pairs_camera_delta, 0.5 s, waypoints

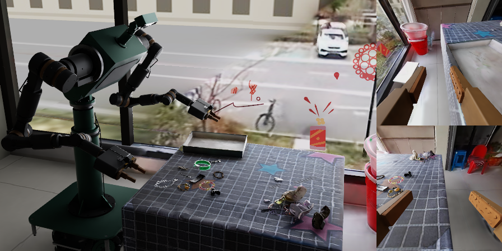R -187 183 1548, 87 46 -18, -35 31 -88, 72. L 155 -37 2241, 85 50 -17, -37 35 -86, 30. Camera 832, 0 -94 -34

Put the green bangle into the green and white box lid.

R: position x=-2 y=+1 z=-1 | L: position x=-43 y=+53 z=-131 rotation rx=+18.0 ry=+18.2 rz=+20.9 grip=-4
